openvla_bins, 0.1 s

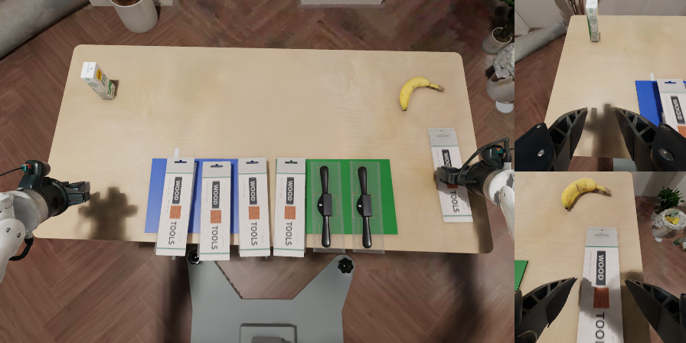R 517 -1 840, 1 -23 97, 100 -2 -2, 79. L -416 33 744, 2 -23 97, 100 0 -2, 42. Camera 854, -1 -29 -96

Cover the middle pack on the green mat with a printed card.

128 130 131 128 128 128 255 128 128 128 128 128 128 136
